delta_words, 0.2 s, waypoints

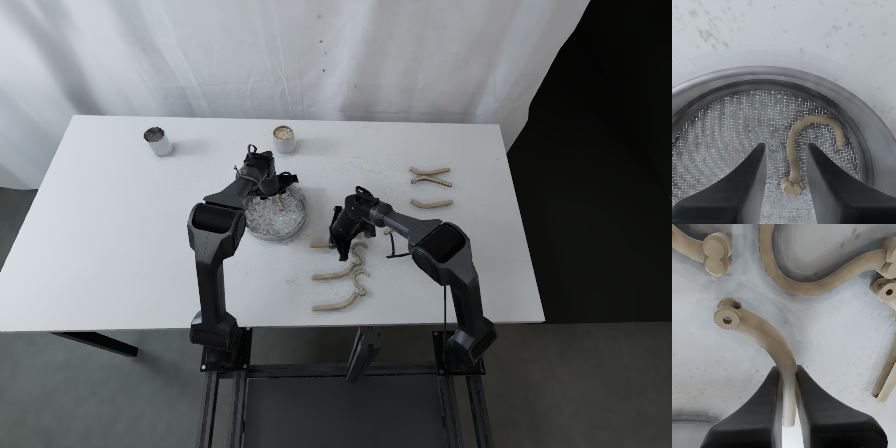R 4 989 455, -30 95 -4, 9 -2 -100, 11. L -181 975 616, 1 97 22, 95 -8 30, 27. Camera 1021, 1 89 47, 100 -1 0

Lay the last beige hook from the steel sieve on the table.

R left 1 up 5 away 3 tipaway 1 tipleft 1 close 11 L right 2 tipaway 0 open 1
